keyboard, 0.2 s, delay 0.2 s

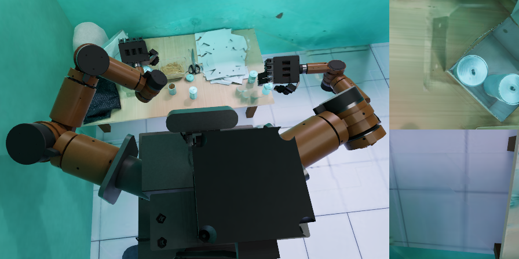R 377 1152 740, 3 98 20, 81 9 -58, 65, tips -94 -70 152, -114 -138 155, -88 -155 152, -37 -90 42, -19 -109 34. L -282 1075 857, 5 98 17, -78 -7 62, 26, tips -95 79 144, -87 104 145, -63 120 143, -37 91 42, -19 109 34. Camera 1224, -1 92 39, 100 2 0

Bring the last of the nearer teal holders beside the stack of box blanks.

R> a3 w2 x18 thumb -1 -2 -2 index 12 15 -2 middle 11 14 -2 L> d4 r1 w9 k1 e1 j2 x1
